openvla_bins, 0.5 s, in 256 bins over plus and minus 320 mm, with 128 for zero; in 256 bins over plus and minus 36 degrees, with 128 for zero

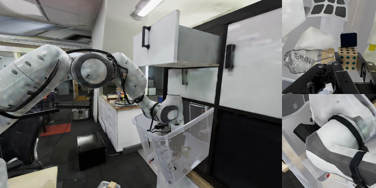R 215 341 717, 11 98 18, 80 -20 57, 28. Camera 521, 2 -99 -15

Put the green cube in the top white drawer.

106 107 119 130 102 129 0
